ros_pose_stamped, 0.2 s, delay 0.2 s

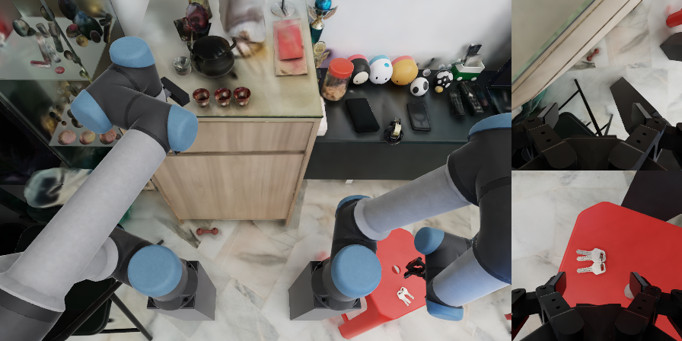R 7 -545 84, -16 20 -97, 77 64 0, 75. L 324 253 442, -3 1 -100, -67 -74 1, 85. Camera -152 18 1104, 51 -2 -86, 0 -100 2
right_pose: {position: {x: 0.0071, y: -0.5448, z: 0.0836}, orientation: {x: -0.419, y: -0.899, z: -0.056, w: 0.115}}
right_gripper: {position: 0.0747}
left_pose: {position: {x: 0.3244, y: 0.2532, z: 0.4419}, orientation: {x: 0.934, y: -0.358, z: -0.013, w: 0.002}}
left_gripper: {position: 0.0849}

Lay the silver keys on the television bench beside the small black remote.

right_pose: {position: {x: 0.0062, y: -0.5366, z: 0.0834}, orientation: {x: -0.419, y: -0.899, z: -0.057, w: 0.115}}
right_gripper: {position: 0.0752}
left_pose: {position: {x: 0.3243, y: 0.2532, z: 0.4418}, orientation: {x: 0.934, y: -0.358, z: -0.013, w: 0.002}}
